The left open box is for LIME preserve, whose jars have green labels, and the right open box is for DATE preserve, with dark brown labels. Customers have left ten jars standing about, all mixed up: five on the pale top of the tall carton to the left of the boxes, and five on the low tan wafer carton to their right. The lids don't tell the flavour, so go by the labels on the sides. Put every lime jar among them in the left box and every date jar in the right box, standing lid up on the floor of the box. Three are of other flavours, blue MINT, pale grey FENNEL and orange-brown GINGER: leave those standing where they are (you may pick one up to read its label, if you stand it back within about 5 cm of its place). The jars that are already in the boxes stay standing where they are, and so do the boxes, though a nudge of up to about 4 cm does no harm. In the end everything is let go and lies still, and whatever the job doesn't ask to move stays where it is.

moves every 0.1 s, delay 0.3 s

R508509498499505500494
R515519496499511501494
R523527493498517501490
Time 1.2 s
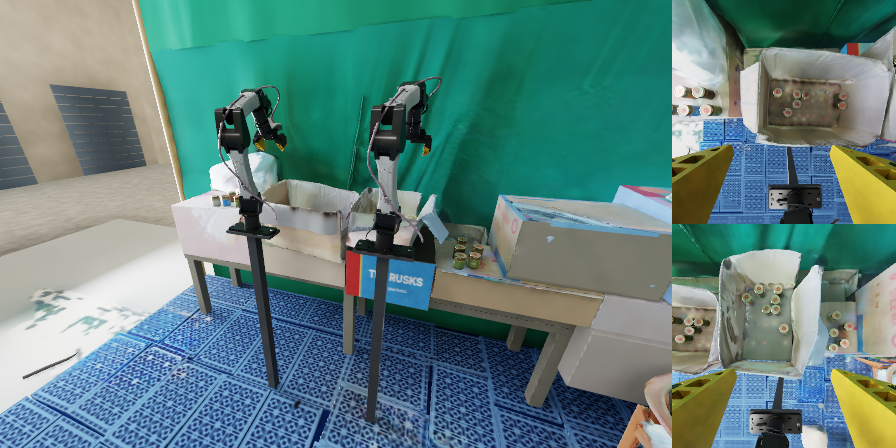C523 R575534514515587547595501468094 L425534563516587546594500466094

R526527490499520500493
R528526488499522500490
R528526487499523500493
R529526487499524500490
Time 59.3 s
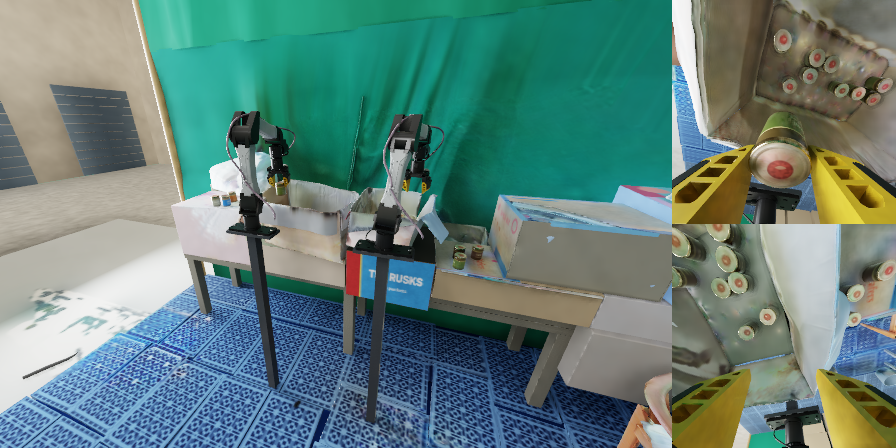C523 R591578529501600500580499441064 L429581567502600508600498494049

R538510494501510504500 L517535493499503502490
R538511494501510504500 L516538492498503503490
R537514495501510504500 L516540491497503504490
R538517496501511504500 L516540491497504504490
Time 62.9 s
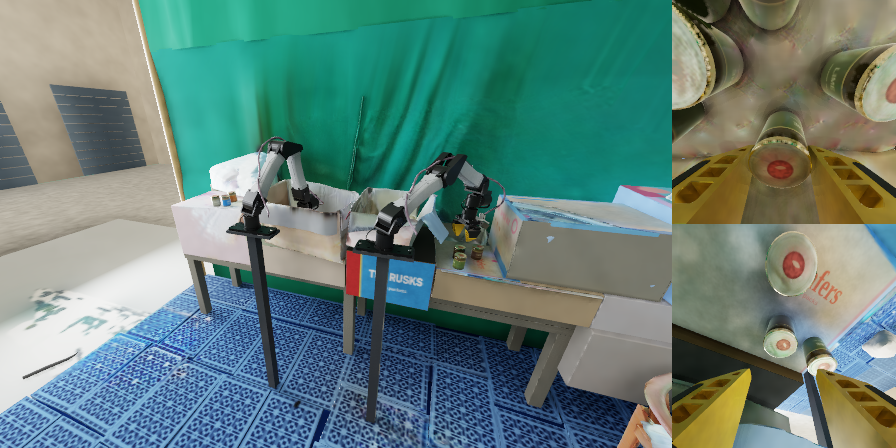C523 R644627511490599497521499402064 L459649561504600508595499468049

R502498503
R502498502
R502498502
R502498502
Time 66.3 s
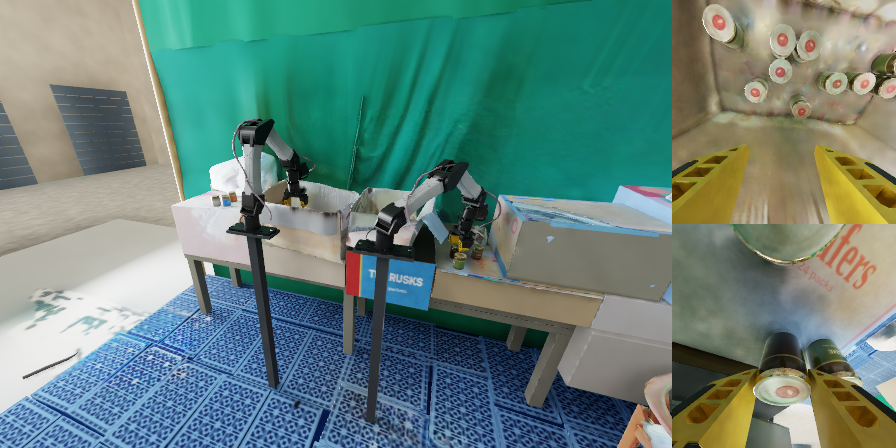C523 R638636508482598494520498402047 L447606563503599513597500477064

R515430511504490491490 L487464516507500498500
R510426516507487488490 L487460519509500497500
R494423514506484489490 L484458518508501497500
R480415513505481490490 L478452519509500497500
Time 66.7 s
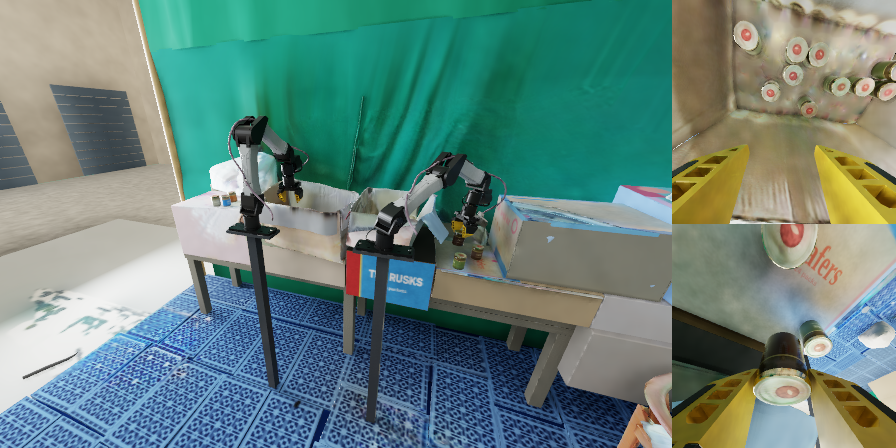C523 R640620509482598494524499403047 L441598566502599515598501479064

R486429512505486490490 L487460516509501497500
R481433509504486491490 L487460515509501497500
R473438505503485493490 L483459514507501497500
R462434504502482494490 L477452517508499497500
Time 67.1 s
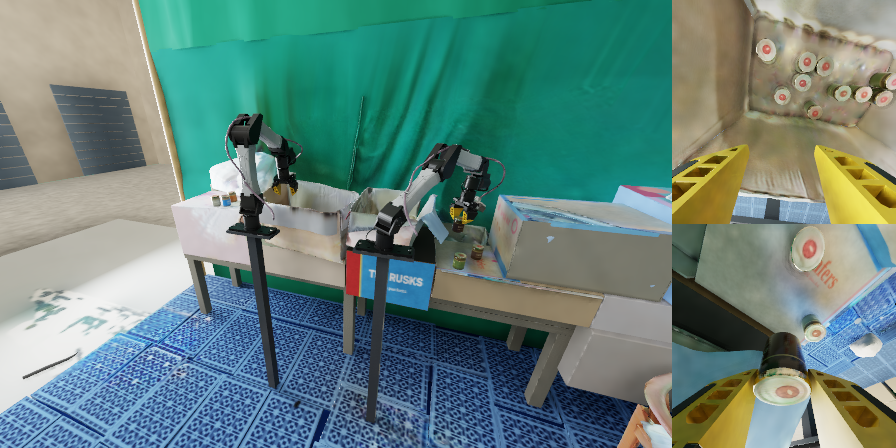C523 R637604513487599496537501407047 L435589569502598519598501481064

R475442506503486492490 L486459515509501497500
R490456505504491491490 L496471510508502497500
R500473500503495493490 L502481504505503497500
R502481497501497495490 L502484504504502497500
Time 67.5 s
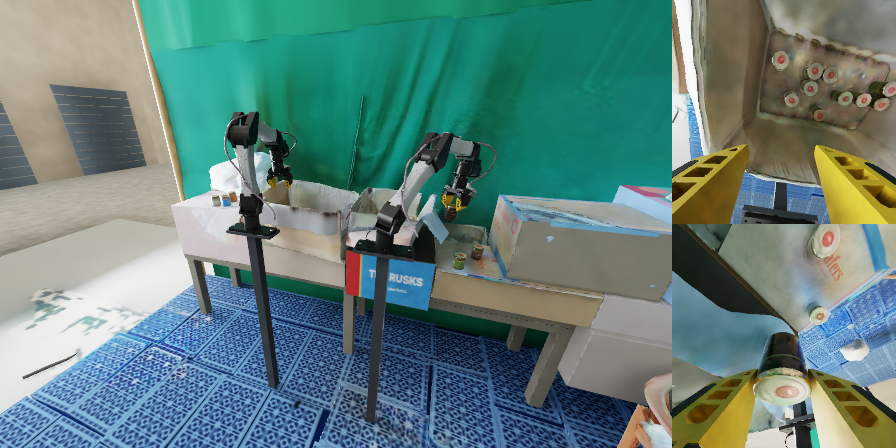C523 R627590515488599496549502413047 L428581572502598522599502484064

R502480497501498494490 L501484504504502497500
R503480498501498494490 L501484504504501497500
R503480498502499494490 L501486504504501498500
R503483499502499496490 L501490503503501499500
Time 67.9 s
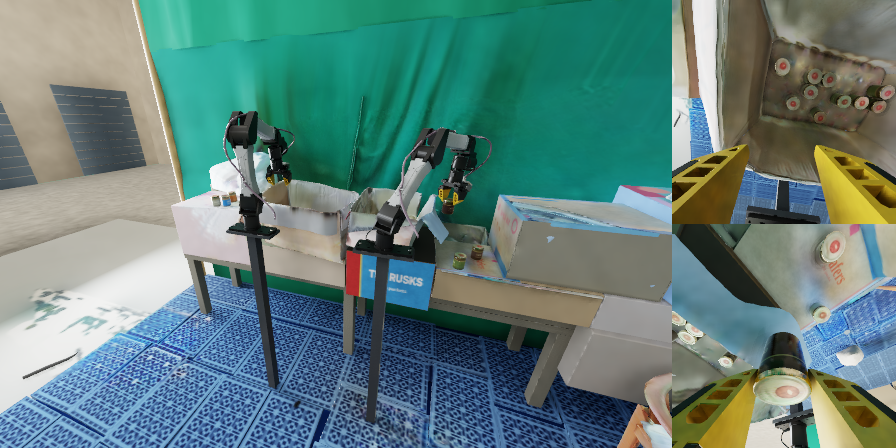C523 R624586516490599497554503416047 L427579573502597524599502483064

R502489499501499497490 L500495501
R502496501
R502499502
R502499502
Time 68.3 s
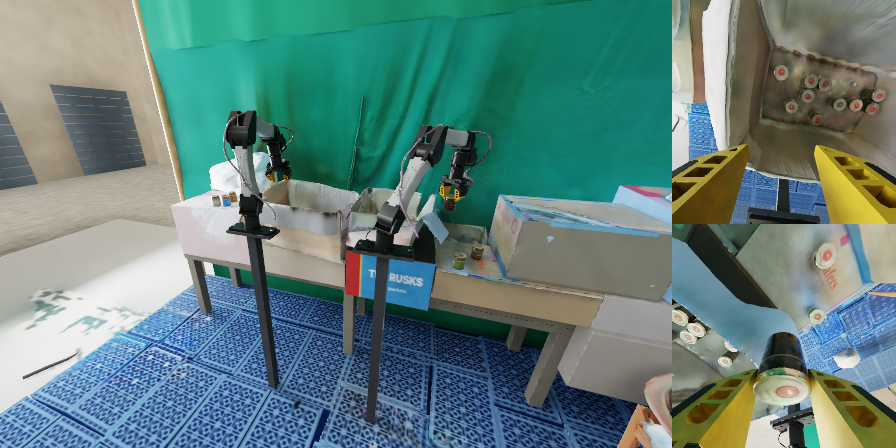C523 R625582515494600497555501416047 L428575574505596527598501482064

R502499501
R501499501
hold
hold
hold
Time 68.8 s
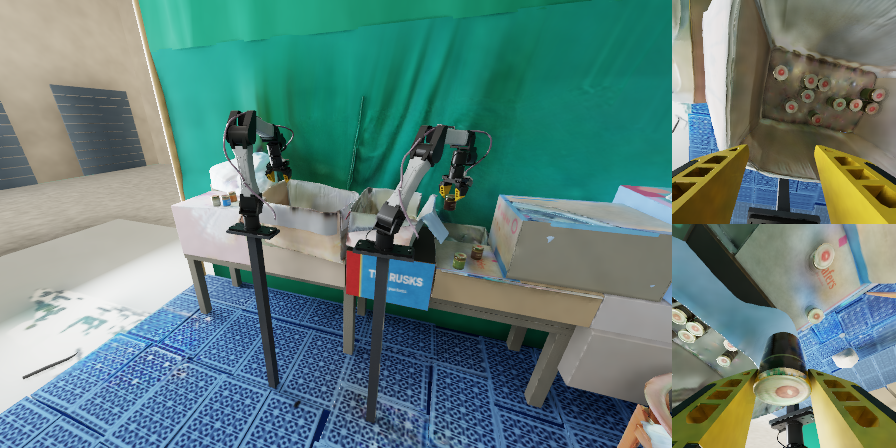C523 R625581515495600497555500417047 L428575574505596527598501481064

R486487502501496500490
R471475505501491500490
R459472507501487500490
R452478509500485500490
R453490507499486502490
R454506504497487504490
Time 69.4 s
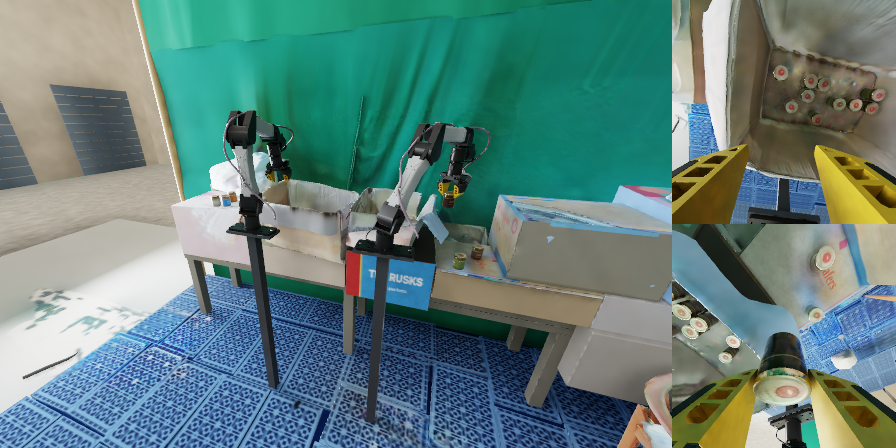C523 R621576516496600498559501419047 L428575574505596527598501481064

R454515503496488505490
R455518504496488505490
R457524503497488504490
R459529501497488503490
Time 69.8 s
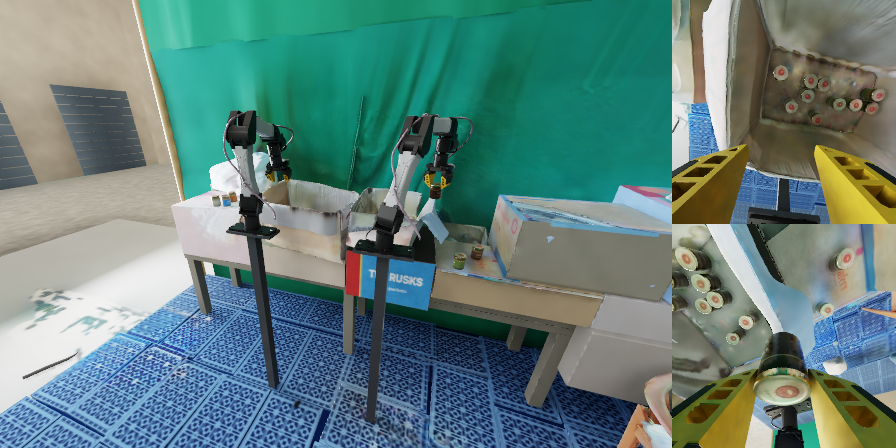C523 R607570519498600499570501429047 L428575574505596527598501481064

R460532498497489504490
R461534496496489504490
R463536494496489503490
R464537493496489503490
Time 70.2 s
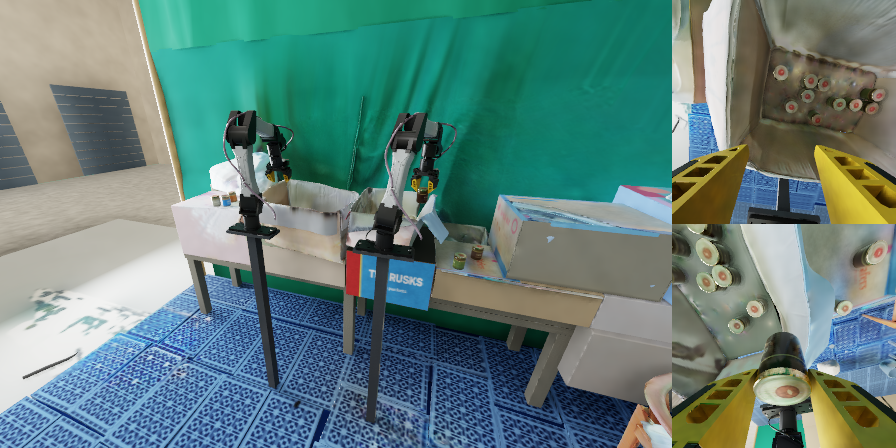C523 R594576521497600497579501439047 L428575574505596527598501481064

R464537492495488503490
R464538491495488503490
R464538491495488503490
R465538490495489503490
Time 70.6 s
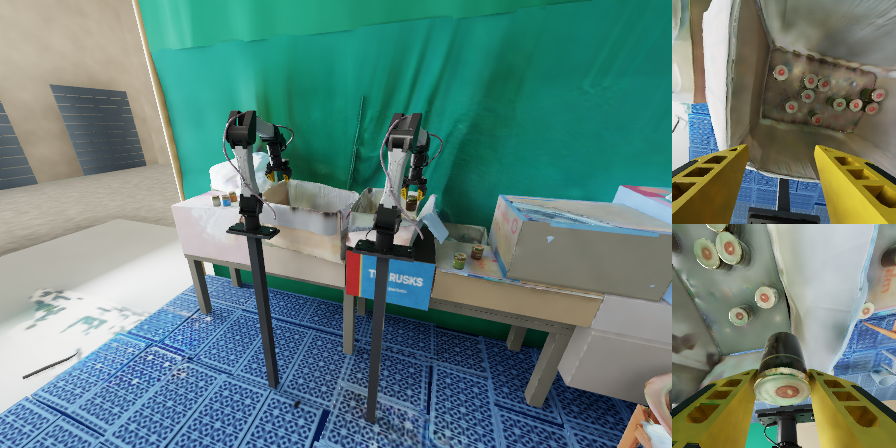C523 R583586521497600496586501449047 L428575574505596527598501481064

R465538490495489502490
R466538489494489502490
R471541488494491502490
R477546488495493502490
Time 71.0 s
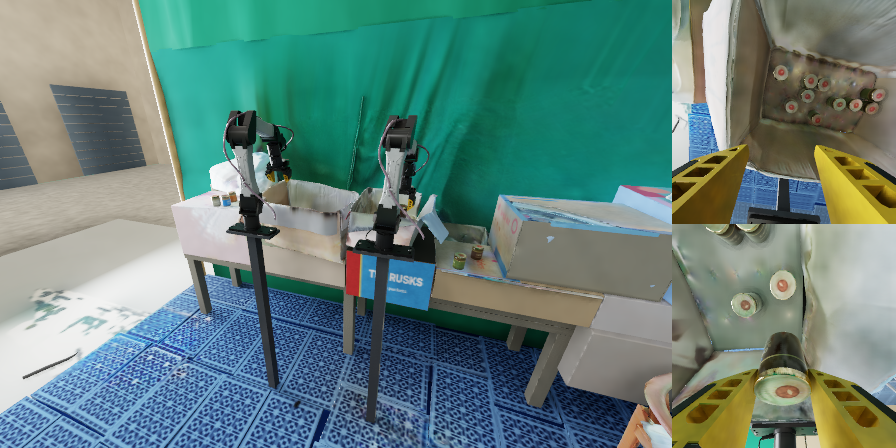C523 R573596521496600494592501461047 L428575574505596527598501481064

R480550486493494502490
R483553483491495503490
R487553481490497503490
R491547481491498503490
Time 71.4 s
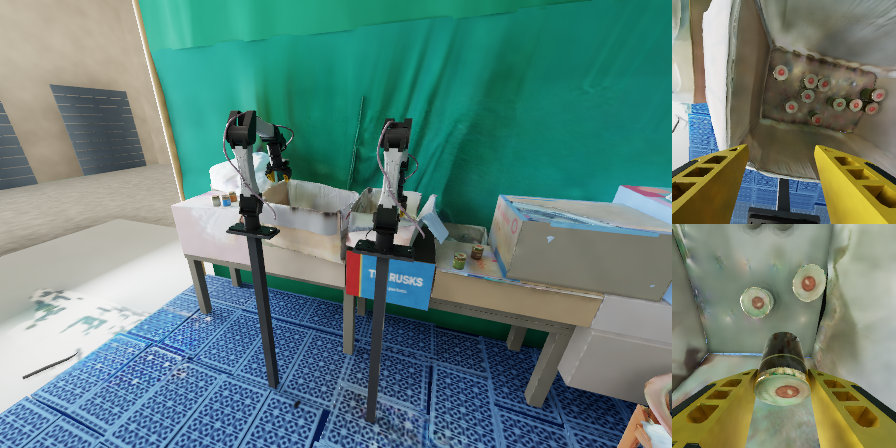C523 R566606522498600497595501470047 L428575574505596527598501481064

R491541481491499502490
R491535481492499502490
R491532481492499502490
R492530481492499502490
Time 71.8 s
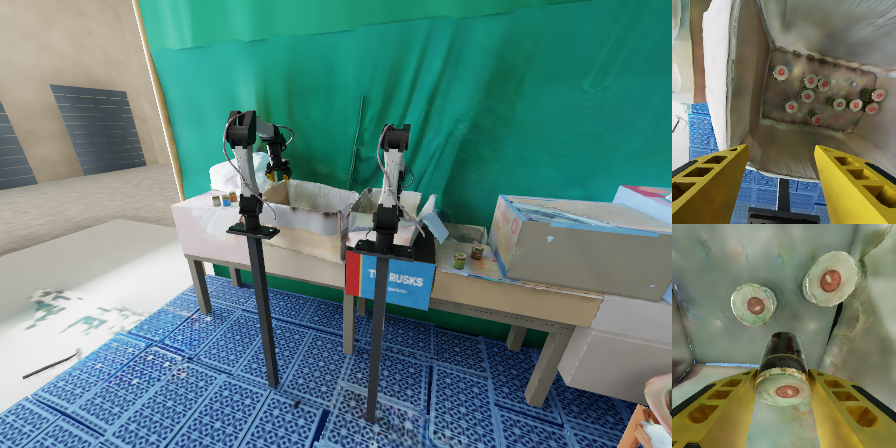C523 R564617523498600495596501472047 L428575574505596527598501481064

R492528481492499502490
R492527480492499503490
R491527479492499503490
R491527480492499503490
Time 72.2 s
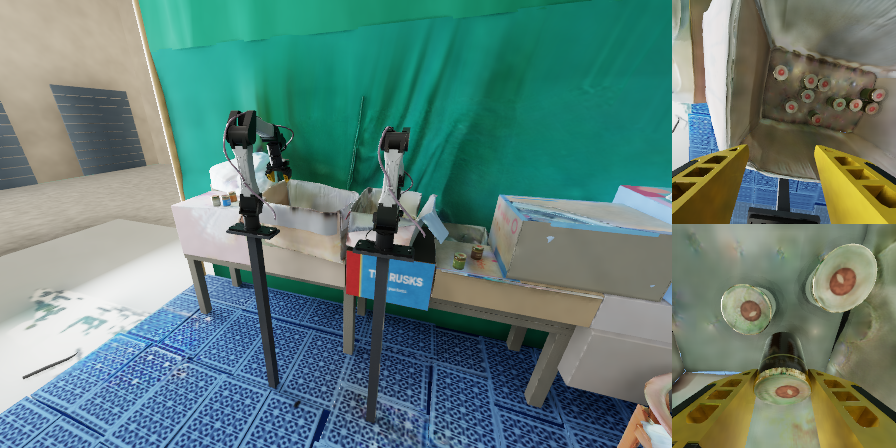C523 R564622523498600496596501472047 L428575574505596527598501481064

R491525479492499503490
R491522480492499503490
R492519480492499503490
R492518480492499502490
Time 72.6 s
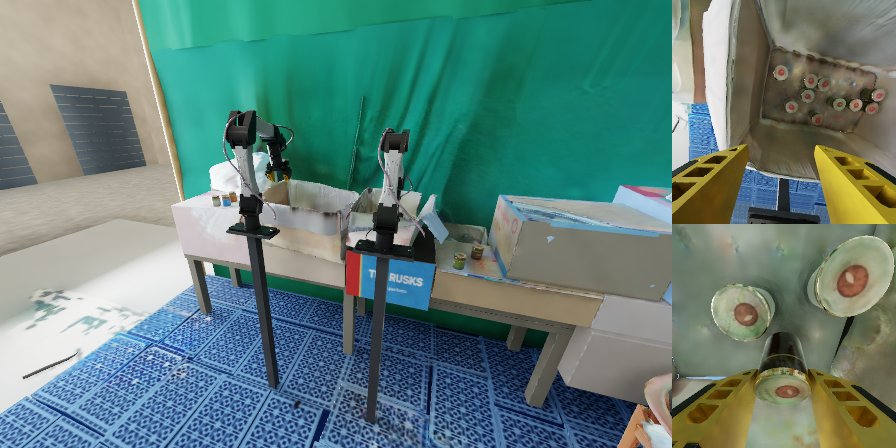C523 R564625523498600495596501473047 L428575574505596527598501481064

R492517481492499502490
R492517481492500502490
R493514483494500502490
R496508490497500501490
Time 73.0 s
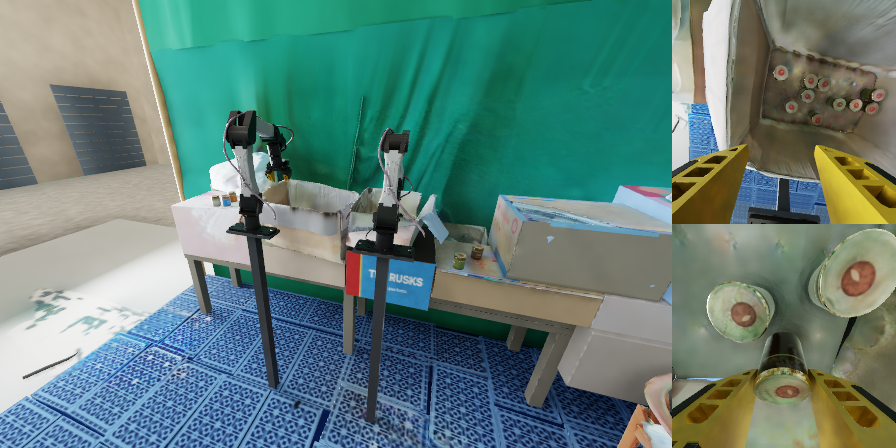C523 R564626522498600494596501473047 L428575574505596527598501481064

R498503497
hold
hold
hold
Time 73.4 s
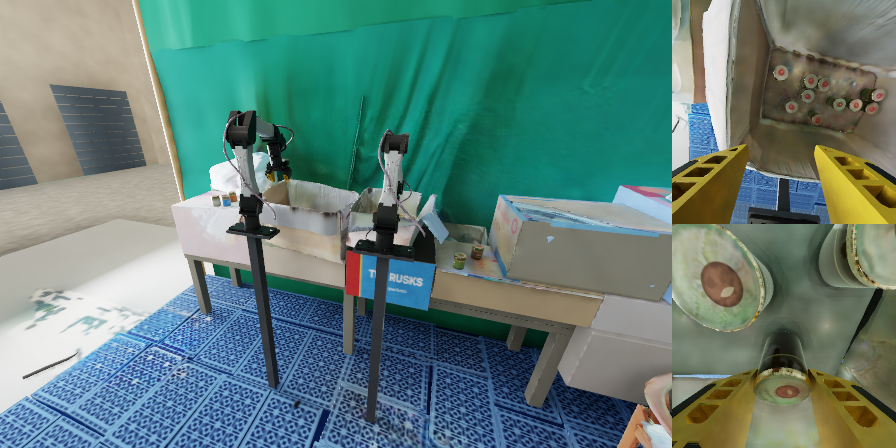C523 R562630518496599489596501473047 L428575574505596527598501481064

hold
R500500499499500500519
R500500499499500500519
R500500500500500500512
hold
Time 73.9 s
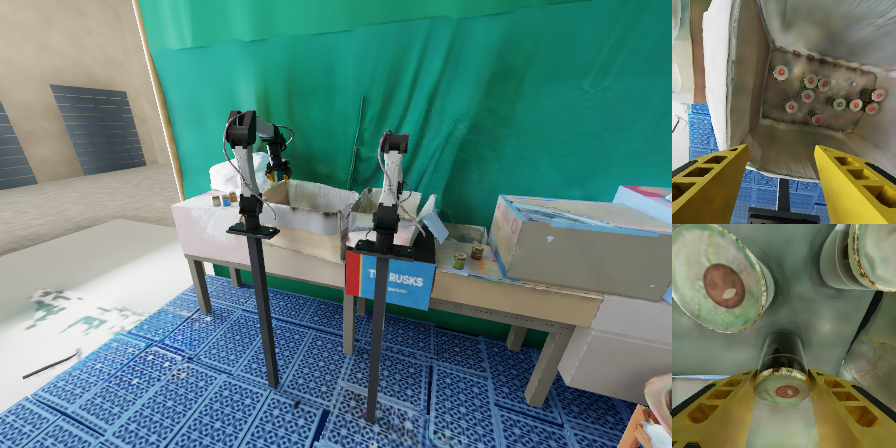C523 R562630518496599489596501473050 L428575574505596527598501481064

hold
hold
hold
R500499500
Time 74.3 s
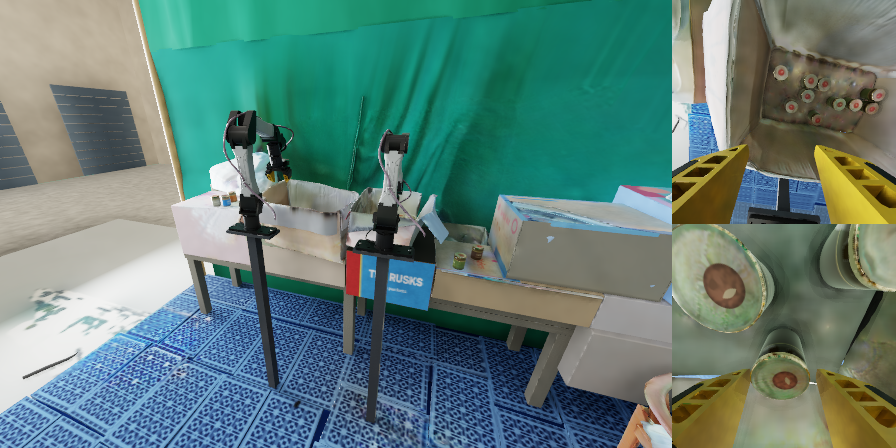C523 R562630518496599489596501473064 L428575574505596527598501481064

R500490500
R500481500
R502465503501501500500
R505451510505502499500
R513437517508508498500
R519430516509514497500
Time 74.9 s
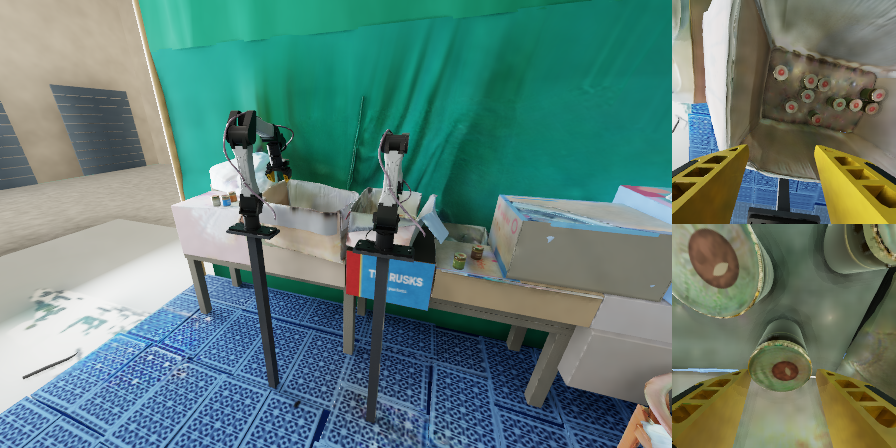C523 R561629514495598483596501474064 L428575574505596527598501481064

R527431511509520497500
R533434507509525497500
R538440504508528497500
R540445501507528497500
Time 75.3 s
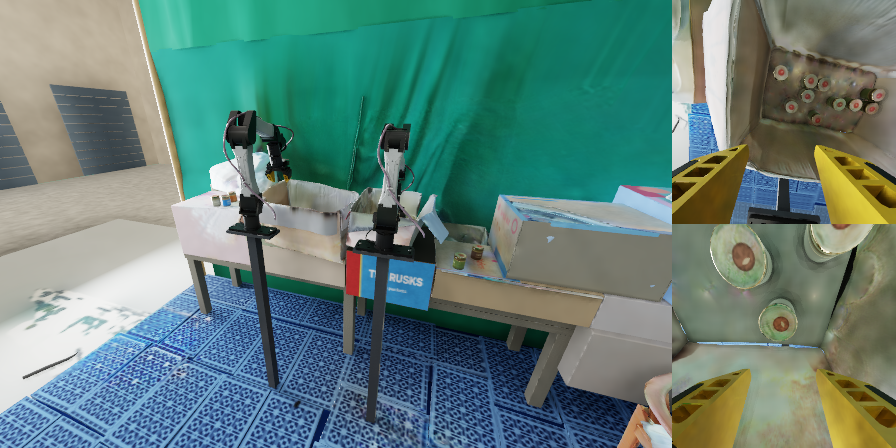C523 R563612514494598482595500468064 L428575574505596527598501481064

R529461504507520497500
R516476507507511498500
R506485507506506498500
R503486506505503499500
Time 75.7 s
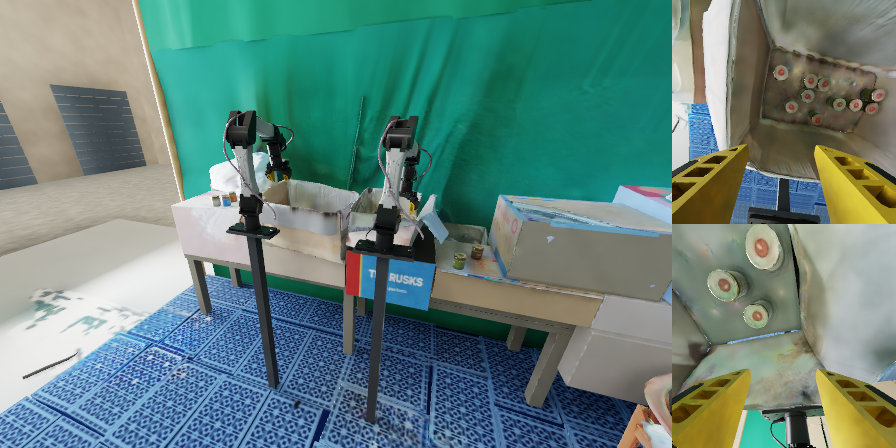C523 R574596512492598485583498444064 L428575574505596527598501481064

R504487506506503499500
R504487506506502499500
R503488506505502499500
R502491505504501499500
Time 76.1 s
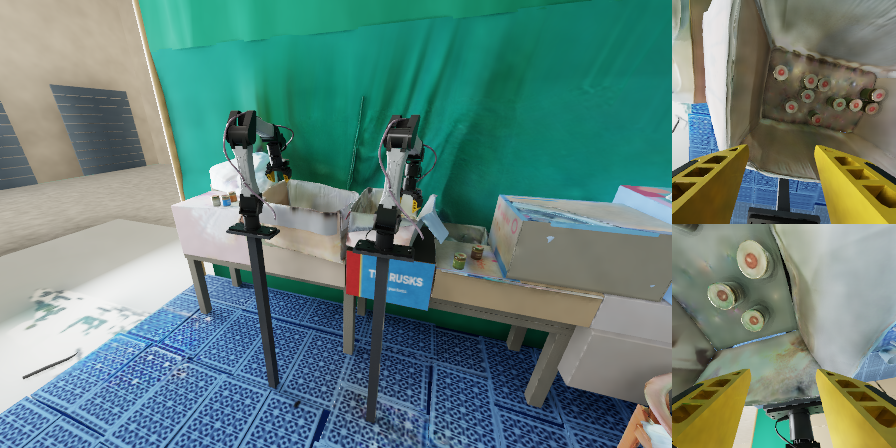C523 R576594512492599486579498439064 L428575574505596527598501481064

R501496502
hold
hold
hold
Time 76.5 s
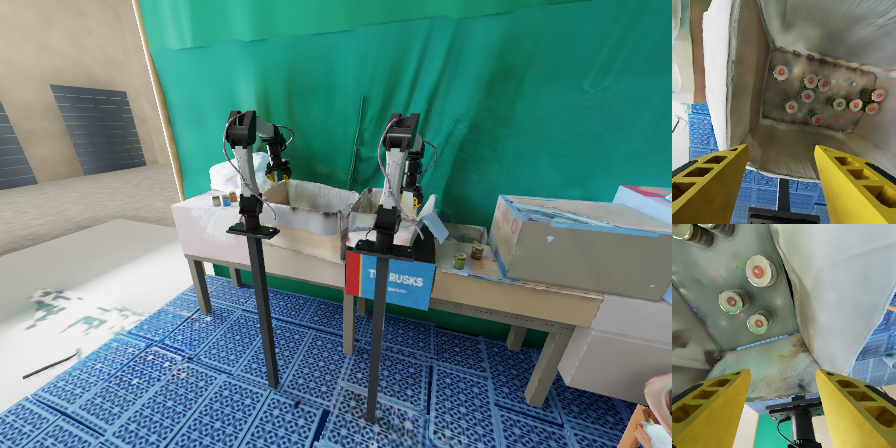C523 R577591514493599490579500439064 L428575574505596527598501481064

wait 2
R509493496500506500500
R518486493500511500500
R529481491500517500500
R534481490501519500500
R537488488500520500500
